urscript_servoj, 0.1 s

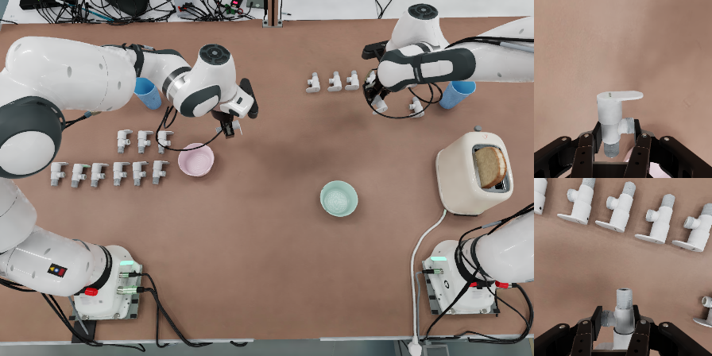R joints 12 20 8 -121 -2 140 5, 541 -335 100, -1 0 -100, 28 -96 -1, 41. L joints -21 20 -20 -123 14 139 24, 434 171 95, 0 4 -100, -96 -27 -1, 41. Camera -88 40 1025, 35 0 -94, -1 -100 -1
servoj([0.2014, 0.3538, 0.1335, -2.1097, -0.0314, 2.4440, 0.0799]) # right
rq_move(137) # right
servoj([-0.3667, 0.3573, -0.3494, -2.1454, 0.2431, 2.4289, 0.4163]) # left
rq_move(137) # left

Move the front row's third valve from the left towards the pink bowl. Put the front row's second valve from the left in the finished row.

servoj([0.2375, 0.3598, 0.1679, -2.0962, -0.0635, 2.4374, 0.0341]) # right
rq_move(251) # right
servoj([-0.3087, 0.2706, -0.3421, -2.2660, 0.1653, 2.4961, 0.3894]) # left
rq_move(253) # left
